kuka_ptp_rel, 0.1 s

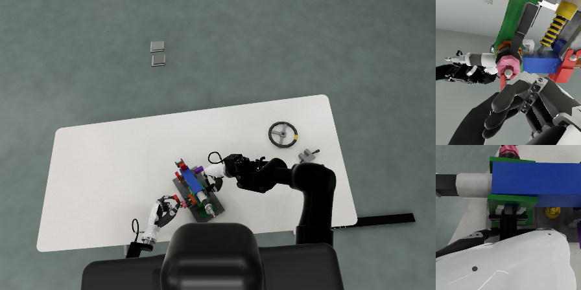R joints 86 -14 -19 81 -47 12 -13, 349 -4 104, -50 41 -77, 84 46 -30, 21, tips -36 125 220, -31 162 204, -40 120 159, -60 125 150, -80 130 142. L joints 30 15 -61 -107 73 14 -11, 298 119 143, 53 -79 31, 84 43 -33, 21, tips 36 126 222, 32 164 207, 41 123 159, 61 128 151, 82 135 145. Camera 22 -29 1224, 41 -1 -91, -6 -100 -2

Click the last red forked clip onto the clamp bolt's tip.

R: GRIP(0.0)
L: PTP_REL {A1 -0.03, A2 -0.01, A3 0.00, A4 0.24, A5 -0.05, A6 -0.05, A7 -0.17}
L: GRIP(0.0)
